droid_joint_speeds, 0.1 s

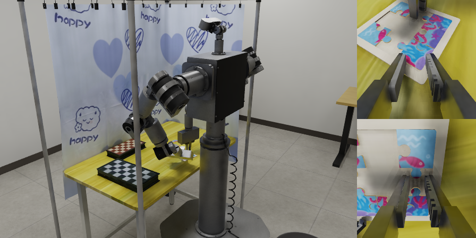R joints 145 -96 -20 77 58 -69 -72, 254 -121 18, -1 1 -100, -23 -97 0, 15. L joints -130 -102 -108 -54 52 41 -146, 227 -34 18, 26 -75 -61, -94 -33 0, 20. Camera -761 1381 901, 55 -76 -34, -81 -59 0

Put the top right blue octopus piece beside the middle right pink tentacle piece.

[-0.05, -0.04, -0.04, -0.05, -0.03, 0.03, 0.02, 0.81, 0.00, 0.00, 0.00, 0.00, 0.00, 0.00, 0.00, 0.74]
